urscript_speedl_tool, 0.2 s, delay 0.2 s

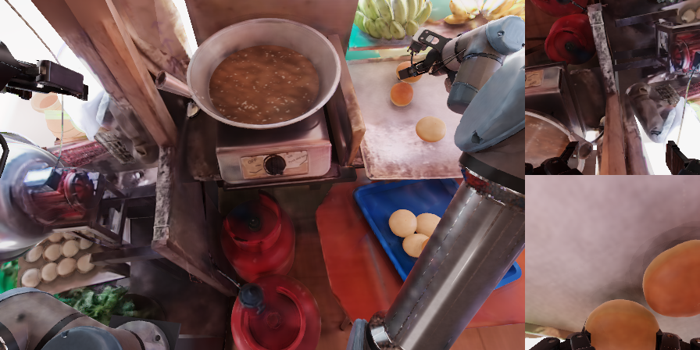R 403 684 698, -23 81 54, -92 0 -39, 55. L -338 345 336, 4 89 46, -100 0 8, 88. Camera 842, -4 88 47, 100 5 0

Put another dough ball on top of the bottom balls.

speedl(in_tool([-0.004, 0.000, -0.026, 0.00, 0.00, 0.00]), a=5) # right
rq_move(94) # right
speedl(in_tool([0.000, 0.000, 0.000, 0.00, 0.00, 0.00]), a=5) # left
rq_move(0) # left
